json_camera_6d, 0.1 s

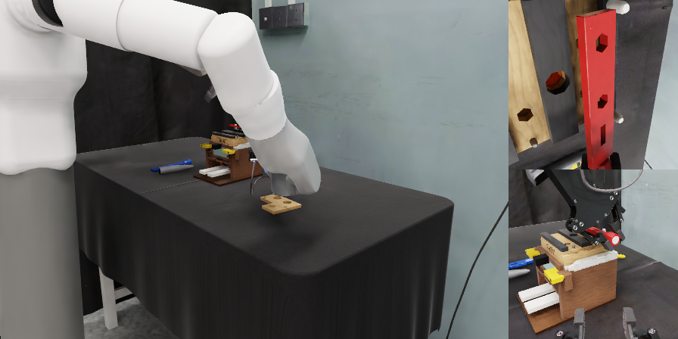R 21 -50 1080, -16 -24 96, 99 -6 15, 35. L 14 -115 1236, 52 76 40, 63 -65 42, 18. Camera 360, -1 -97 -26
{"right": {"position": [0.021, -0.050, 1.080], "rotation": [-0.025, -0.970, -0.243, 0.986, -0.064, 0.153], "gripper": 0.035}, "left": {"position": [0.014, -0.115, 1.236], "rotation": [-0.576, -0.035, 0.817, 0.633, -0.652, 0.418], "gripper": 0.018}}

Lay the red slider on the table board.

{"right": {"position": [0.021, -0.050, 1.080], "rotation": [-0.025, -0.969, -0.244, 0.986, -0.065, 0.155], "gripper": 0.035}, "left": {"position": [0.014, -0.110, 1.237], "rotation": [-0.577, -0.034, 0.816, 0.637, -0.644, 0.424], "gripper": 0.000}}
